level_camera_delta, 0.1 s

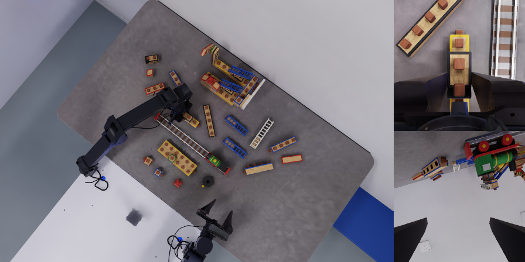R 99 1383 -144, 51 18 84, -80 -28 54, 88. L -63 1468 267, 28 94 -20, -59 0 -81, 31. Camera 1526, -1 99 13, 100 1 0

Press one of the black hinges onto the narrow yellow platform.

L488523500498499508469
